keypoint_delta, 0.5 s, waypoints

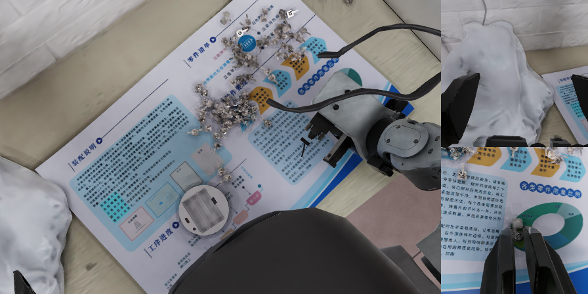R 143 680 172, -36 82 44, 63 -13 76, 8. L -233 544 -43, -40 32 86, 91 0 42, 82. Camera 717, 0 98 19, 100 0 0

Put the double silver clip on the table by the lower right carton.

R542504533543493544539491525
